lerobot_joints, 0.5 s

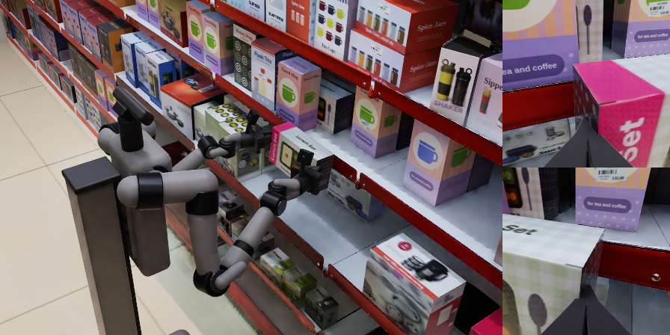R joints 9 26 -4 -138 21 29 2, 589 -134 14, 95 30 -3, 30 -95 2, 0. L joints 13 9 -9 -140 -1 35 -7, 590 105 21, 96 -26 -1, -26 -96 -4, 0. Torso joints 638. Base. Camera -442 -1295 1072, 46 69 -56, 83 -55 0
{"right_j1.pos": 9.1, "right_j2.pos": 25.8, "right_j3.pos": -4.4, "right_j4.pos": -138.2, "right_j5.pos": 21.5, "right_j6.pos": 29.0, "right_j7.pos": 1.6, "right_grip.pos": 0, "left_j1.pos": 13.4, "left_j2.pos": 8.7, "left_j3.pos": -9.2, "left_j4.pos": -140.5, "left_j5.pos": -0.8, "left_j6.pos": 35.0, "left_j7.pos": -7.2, "left_grip.pos": 0, "t1.pos": 637.8, "forward.pos": 0.0, "left.pos": 0.0, "turn_left.pos": 0.0}

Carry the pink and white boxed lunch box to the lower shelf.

{"right_j1.pos": 11.0, "right_j2.pos": 24.2, "right_j3.pos": -12.0, "right_j4.pos": -131.8, "right_j5.pos": 14.9, "right_j6.pos": 22.0, "right_j7.pos": 3.3, "right_grip.pos": 0, "left_j1.pos": 18.1, "left_j2.pos": 11.0, "left_j3.pos": -3.7, "left_j4.pos": -135.8, "left_j5.pos": 1.2, "left_j6.pos": 26.2, "left_j7.pos": -11.4, "left_grip.pos": 0, "t1.pos": 637.8, "forward.pos": 0.0, "left.pos": 0.0, "turn_left.pos": 0.0}
